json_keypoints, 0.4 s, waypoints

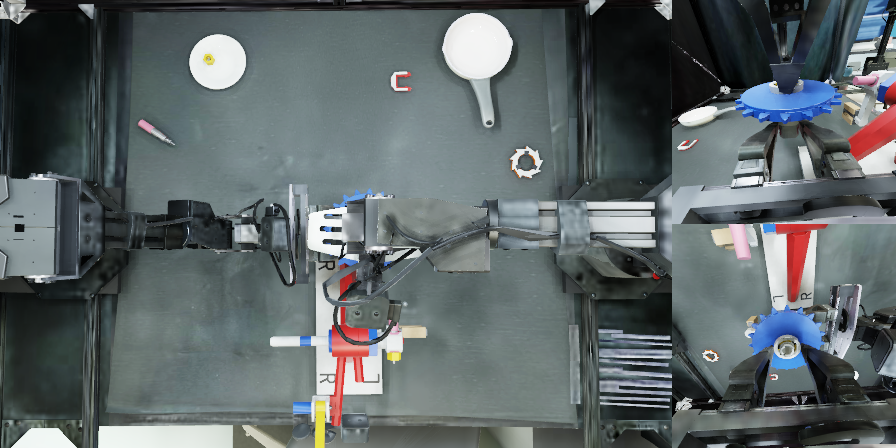R 6 -41 172, -2 0 -100, 7 100 -1, 40. L 8 -35 104, 0 -100 0, -100 0 0, 28. Camera -21 -3 832, 6 1 -100, 0 -100 -1
{"right": {"points": [8.8, -40.2, 292.3, 4.3, -70.9, 172.5, 8.5, -10.5, 172.1]}, "left": {"points": [7.4, 85.4, 103.5, -16.6, -34.7, 104.1, 31.6, -34.6, 103.9]}}

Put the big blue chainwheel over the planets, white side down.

{"right": {"points": [8.0, -39.4, 286.3, 6.9, -68.0, 166.6, 4.1, -12.7, 166.1]}, "left": {"points": [7.5, 85.4, 103.5, -2.5, -34.6, 104.0, 17.5, -34.6, 104.0]}}
